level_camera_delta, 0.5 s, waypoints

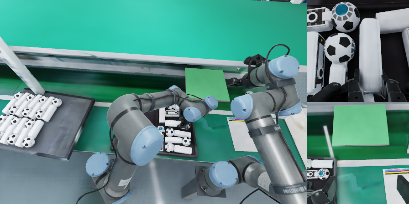R 438 621 534, 3 88 48, 100 1 -8, 87. L 187 961 489, -42 91 5, 12 0 99, 30. Camera 1039, 2 82 57, 100 -2 0

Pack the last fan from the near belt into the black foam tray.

R500500500500500500501 L499512499500500500470
